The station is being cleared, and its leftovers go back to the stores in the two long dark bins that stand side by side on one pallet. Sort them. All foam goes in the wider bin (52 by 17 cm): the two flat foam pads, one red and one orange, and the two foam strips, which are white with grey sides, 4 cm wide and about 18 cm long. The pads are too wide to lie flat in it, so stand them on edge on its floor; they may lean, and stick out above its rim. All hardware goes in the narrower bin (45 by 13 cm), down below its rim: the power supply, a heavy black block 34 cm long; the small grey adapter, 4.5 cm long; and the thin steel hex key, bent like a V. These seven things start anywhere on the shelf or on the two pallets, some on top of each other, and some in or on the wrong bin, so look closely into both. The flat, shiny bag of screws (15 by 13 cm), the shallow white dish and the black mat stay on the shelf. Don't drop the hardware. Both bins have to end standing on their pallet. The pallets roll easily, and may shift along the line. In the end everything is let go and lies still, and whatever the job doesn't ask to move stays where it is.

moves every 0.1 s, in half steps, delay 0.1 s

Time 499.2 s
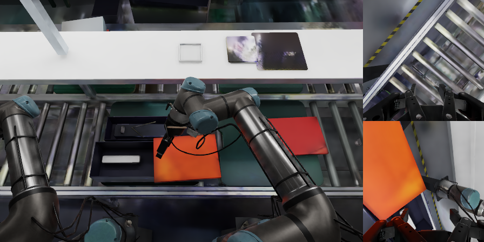C563 R481723330460579454469441425088 L330724341500600500436500577054

R682568561450540506500
R693560550447546514500
R695550535446548521500
R701542526444554526500
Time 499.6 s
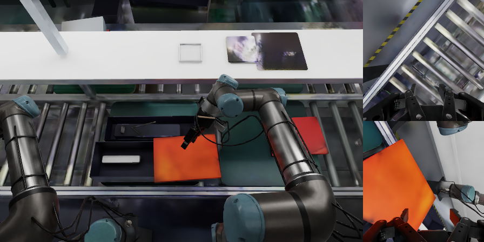C563 R506732338448566446459425448088 L330724341500600500436500577054

R693530517446554531500
R667520509453550531500
R624510502466540527500
R581506500478526519500
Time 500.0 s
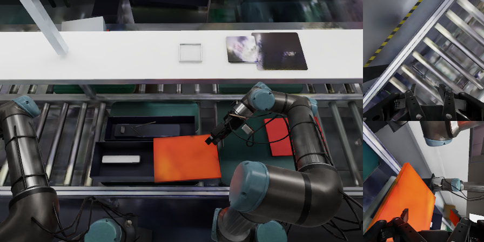C563 R528735340429546447461411475088 L330724341500600500436500577054

R548504500487516510500
R524502500494508505500
R511502499
R504502500
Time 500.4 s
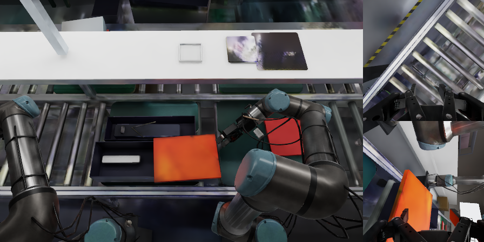C563 R534736340423540450464409482088 L330724341500600500436500577054

hold
R504518529498504505500
R512558589496516520500
R522604644494530529500
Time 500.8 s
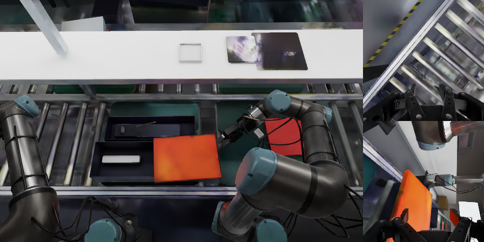C563 R534737341422539451465408483088 L330724341500600500436500577054

R527618657495534531500
R523598626497528526500
R516568583499518516500
R510538546500510509500
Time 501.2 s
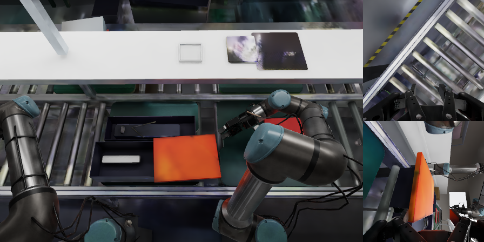C563 R537749358412527461475404490088 L330724341500600500436500577054

R505518524500504504500
R501508513
R501504506
hold
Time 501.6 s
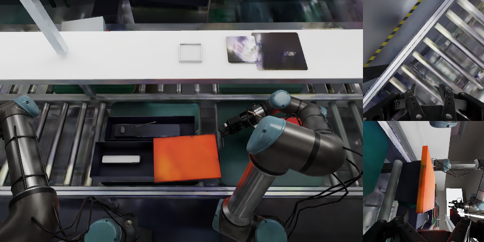C563 R538752361411525462477403490088 L330724341500600500436500577054

hold
hold
hold
hold
R488502492500500500483
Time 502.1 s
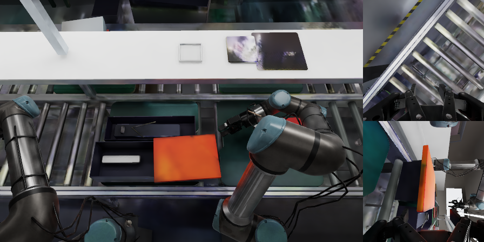C563 R538752361411525462477403490088 L330724341500600500436500577054

R479506488500502500483
R470510483500502500483
R467510482
R463512482500502500493
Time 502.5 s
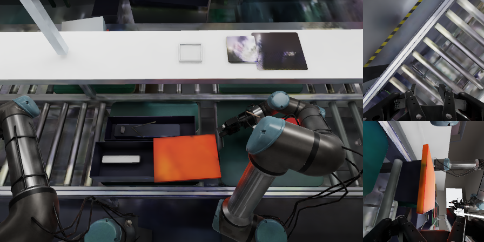C563 R535753360411525463477403490070 L330724341500600500436500577054

R460512481
R458512480
R456512481
R456512481
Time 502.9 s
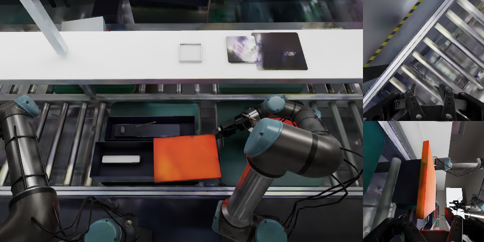C563 R530754357411525463477403490071 L330724341500600500436500577054

R456512481
R462512485
R470496487
R477482489
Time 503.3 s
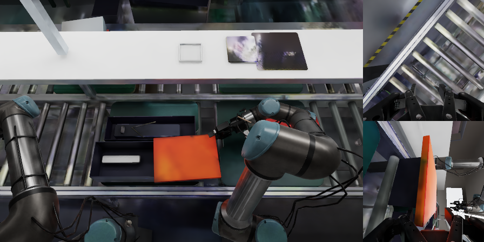C563 R526755355411525463476403490071 L330724341500600500436500577054

R483476492
R494470496500500500479
R503468501500500500479
R505476502500500500460
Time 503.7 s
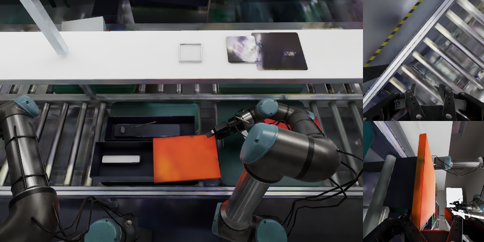C563 R524753355411525463477403490071 L330724341500600500436500577054

R506482504500500500460
R505490502500500500460
R503494501500500500460
R503496501500500500461
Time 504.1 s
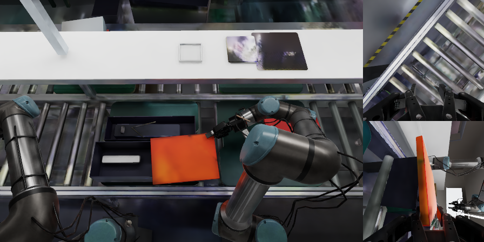C563 R524751355411525463477403490030 L330724341500600500436500577054

R503498501500500500470
R503498501500500500477
R503500501502500499479
R500500500502500499479
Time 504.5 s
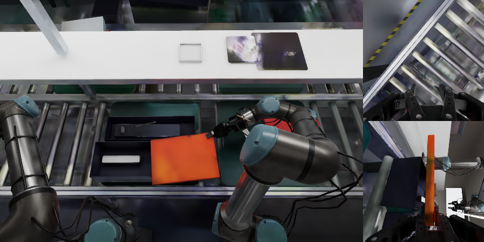C563 R525750355411525463477403490021 L330724341500600500436500577054

R500500500502500499480
hold
hold
hold
hold
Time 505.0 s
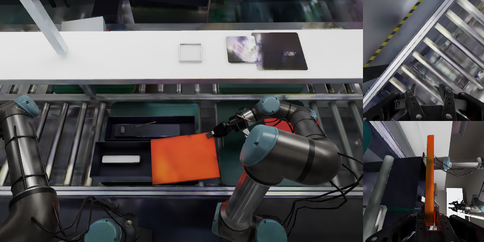C563 R525750355411526463476403489021 L330724341500600500436500577054

R499490498
R500478500
R500466500
R500456500
R501452502
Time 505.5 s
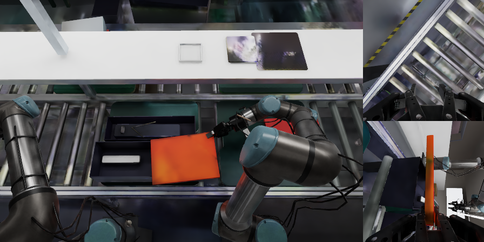C563 R525748355411526463476403490020 L330724341500600500436500577054

R501454502
R501454502
R501454502
R500452500
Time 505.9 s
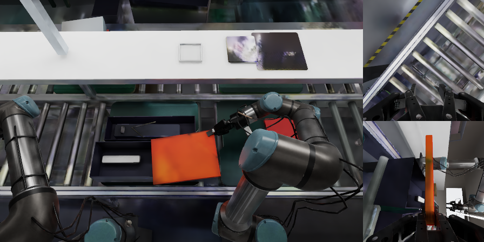C563 R525742355411526463476403490018 L330724341500600500436500577054

R500450500
R500448500
R500454500
R500466500
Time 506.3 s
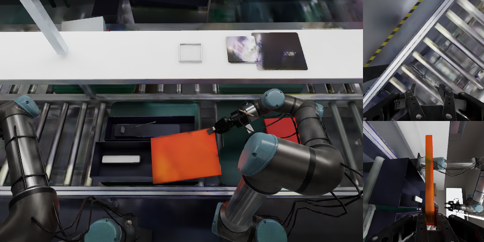C563 R525737355411526463476403490018 L330724341500600500436500577054

R501478502
R501486502
R501492502
R500494500
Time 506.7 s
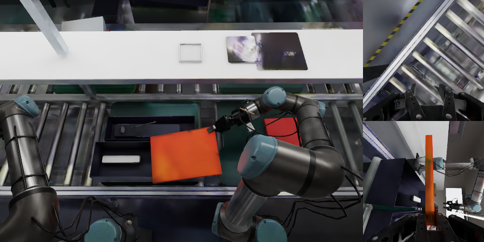C563 R525734355411526463476403490018 L330724341500600500436500577054

hold
hold
hold
hold
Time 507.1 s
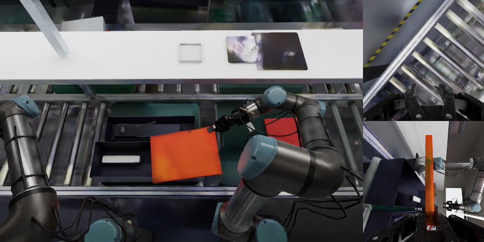C563 R525734355411526463476403490018 L330724341500600500436500577054

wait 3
R497496497503500501490
R487480491515502504490
R471458476533502509490
R455434459555504514490
R437414441577504519490
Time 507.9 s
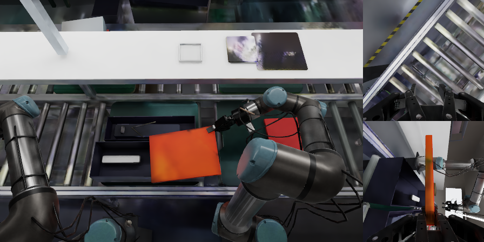C563 R523730353410527466478404482018 L330724341500600500436500577054

R424400425596504522490
R414396410609504522490
R410402401617502521490
R410412396619502520490
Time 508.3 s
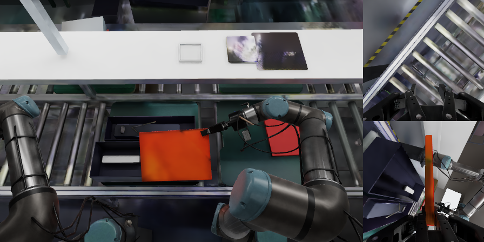C563 R514718344407530479486417445017 L330724341500600500436500577054

R415428398616500517490
R423444405607500512490
R436460419591500511490
R452474439570500507490
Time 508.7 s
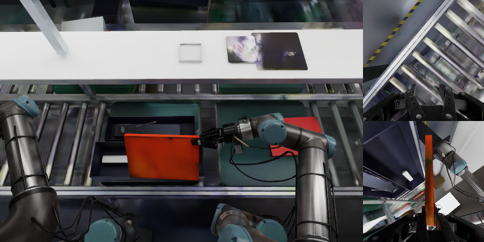C563 R504709332405530494490451414017 L330724341500600500436500577054

R468486460544500504490
R483492477526500503490
R490498489513500500490
R495500494507500501490
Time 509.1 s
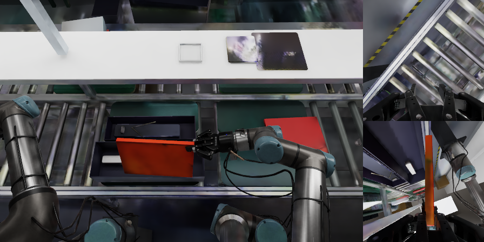C563 R500707328404529500491467406017 L330724341500600500436500577054

R498500496
hold
R493502490509498500490
R480502465532494498490
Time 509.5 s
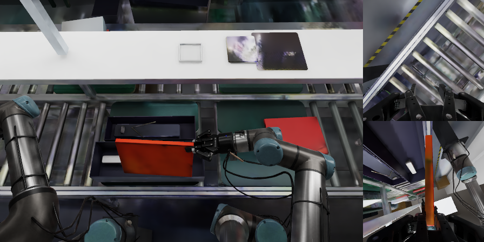C563 R500707327404529500491469405017 L330724341500600500436500577054

R462506436560490496490
R447510410588484495490
R443516401599482494490
R451516413588484495490
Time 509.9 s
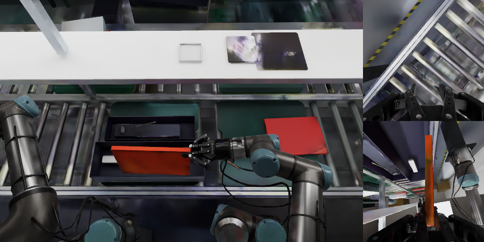C563 R495708319405530503495495400017 L330724341500600500436500577054

R465514439565488497490
R479510464539492498490
R489506481522496499490
R496502491509498500490
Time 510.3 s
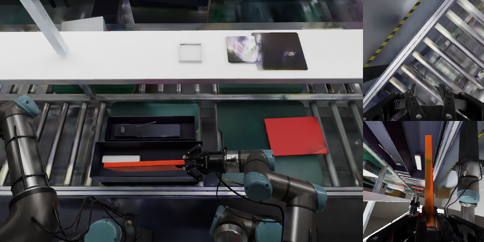C563 R491709312405530506500521402017 L330724341500600500436500577054

R498500496
hold
hold
hold
